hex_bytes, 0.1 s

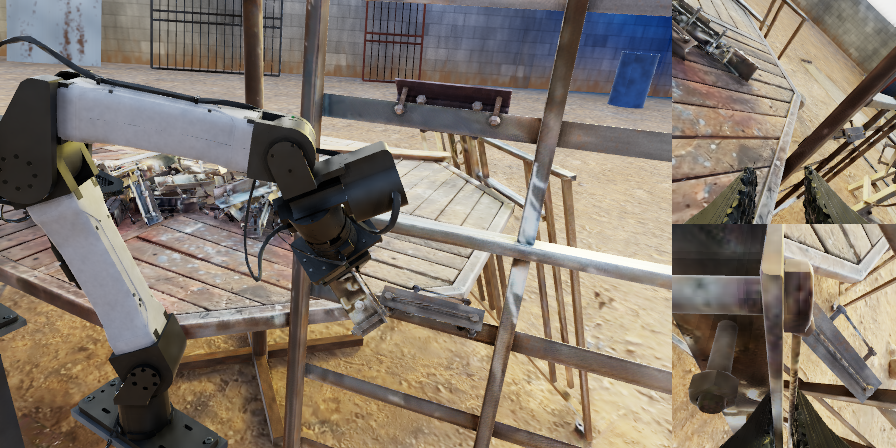R 42 324 596, 31 73 62, 80 -55 25, 9. L -362 300 789, 91 15 39, 39 -60 -69, 26. Camera 519, 2 40 92, 100 -6 0

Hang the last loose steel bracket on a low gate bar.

6C78A38417377EF7A2FFF800800800800800800BA1
